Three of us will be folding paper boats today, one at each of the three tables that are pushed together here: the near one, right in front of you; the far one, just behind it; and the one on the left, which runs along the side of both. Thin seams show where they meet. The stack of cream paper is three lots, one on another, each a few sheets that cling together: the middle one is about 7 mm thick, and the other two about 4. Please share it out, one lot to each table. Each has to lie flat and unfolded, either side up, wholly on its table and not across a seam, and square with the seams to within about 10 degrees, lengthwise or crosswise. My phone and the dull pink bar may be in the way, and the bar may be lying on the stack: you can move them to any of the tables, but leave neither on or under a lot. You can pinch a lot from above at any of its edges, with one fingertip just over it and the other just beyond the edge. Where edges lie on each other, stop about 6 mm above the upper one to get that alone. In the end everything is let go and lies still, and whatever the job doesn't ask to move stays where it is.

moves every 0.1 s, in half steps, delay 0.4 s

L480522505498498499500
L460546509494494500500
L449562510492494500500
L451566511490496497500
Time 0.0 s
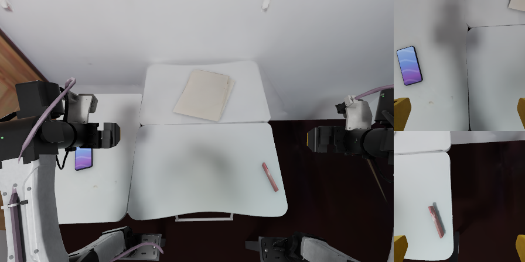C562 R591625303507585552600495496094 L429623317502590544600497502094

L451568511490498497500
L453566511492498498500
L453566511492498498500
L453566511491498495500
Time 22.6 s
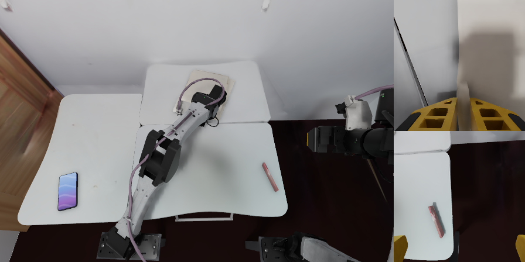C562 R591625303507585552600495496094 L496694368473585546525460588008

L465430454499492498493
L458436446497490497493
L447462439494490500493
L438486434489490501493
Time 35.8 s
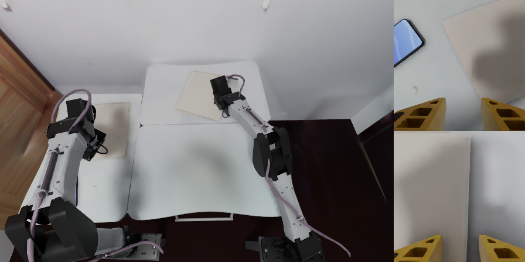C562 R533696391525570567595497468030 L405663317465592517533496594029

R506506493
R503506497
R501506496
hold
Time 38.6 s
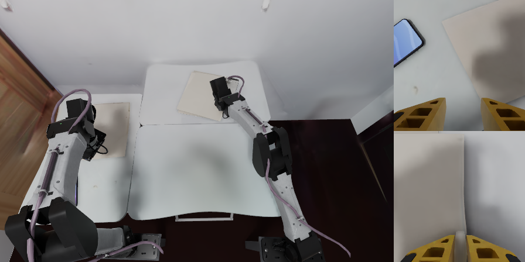C562 R534697391529568567594494466009 L405663317465592517534496594029

R507434435505488504492
R506454429506488502492
R507474425500486500492
R507480421500486500492
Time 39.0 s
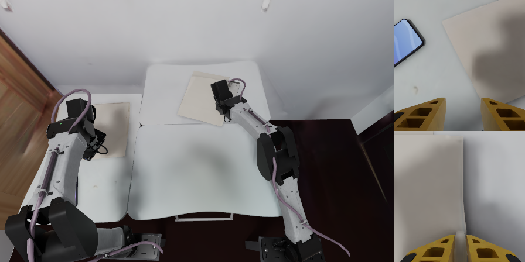C562 R536692381527569567595494469009 L405663317465592517534496594029

R507478419501486502492
R507474425501486502492
R507472425501486502492
R506476423502486501492
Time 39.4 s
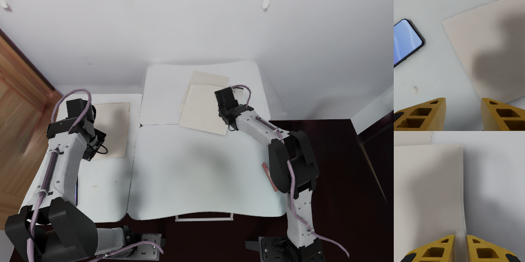C562 R537691370524569569596494473009 L405663317465592517534496594029

R505480424502486501492
R506480423502484501492
R507482419501484502492
R507484425501486502492
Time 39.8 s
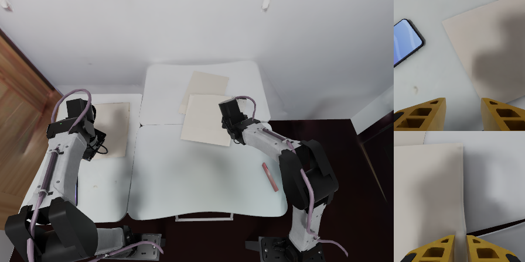C562 R539690356520569570597494478009 L405663317465592517534496594029

R505488424503486503492
R504496422502486501492
R505502424500486500492
R504510430502488501492
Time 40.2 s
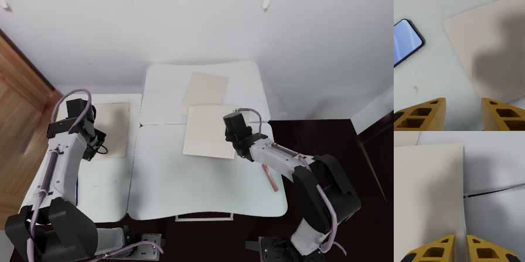C562 R541689341514569571599495486009 L405663317465592517534496594029

R505514439501490502492
R506520443500490500492
R505516454500492500492
R503506470500494500492
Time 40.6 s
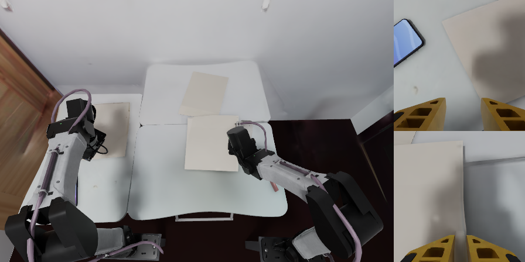C562 R542690330510568573599495491009 L405663317465592517534496594029

R502504478
R503502482501496502492
R504506478
R504506480501496502492
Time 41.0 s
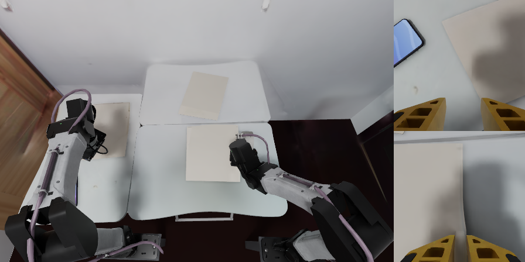C562 R543694322508569572600494495009 L405663317465592517534496594029

R501506482
R501506482501496502492
R502506480
R503502484
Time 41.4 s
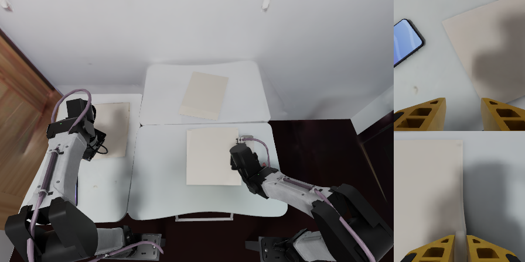C562 R543696320507569573600495496009 L405663317465592517534496594029

R503498490
R502494494
R503494497501498502522
R501494496501498502522
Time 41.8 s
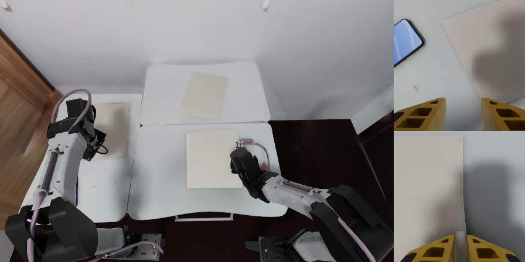C562 R543698317506569573600495497009 L405663317465592517534496594029

R501494496501498502516
R503496497
hold
hold
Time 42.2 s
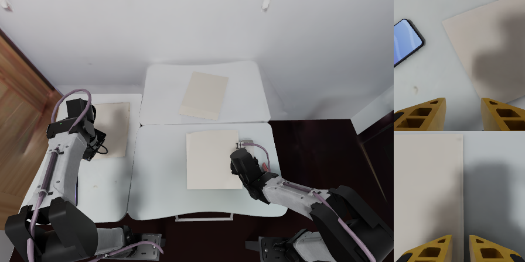C562 R543698317505568573600495497029 L405663317465592517534496594029

hold
hold
hold
hold
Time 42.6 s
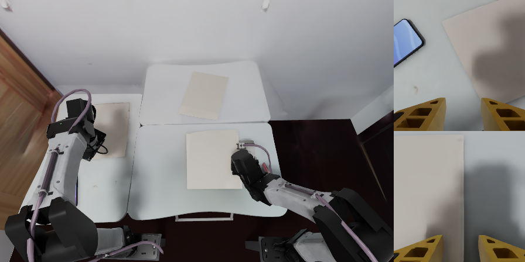C562 R543697316504568573600496498029 L405663317465592517534496594029

R498468491501504504500
R499436481499506510500
R490408512504514522500
R474392553508520536500
R463408585508522538500
